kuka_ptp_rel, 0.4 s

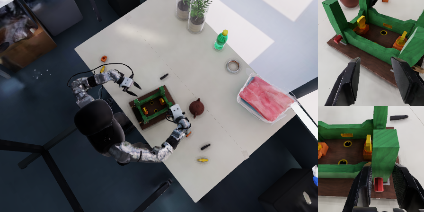R joints -48 -41 38 36 30 2 67, 344 -73 66, 16 85 -50, 98 -18 1, 26. L joints -2 56 -3 -24 -32 25 -51, 247 108 91, 38 -81 -45, -91 -40 -4, 42. Camera 107 -282 1257, 15 21 -97, 79 -61 -1

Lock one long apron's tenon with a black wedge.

R: GRIP(0.0)
L: PTP_REL {A1 -6.82, A2 -14.94, A3 1.15, A4 -6.62, A5 -8.04, A6 25.96, A7 32.60}
L: GRIP(43.1)
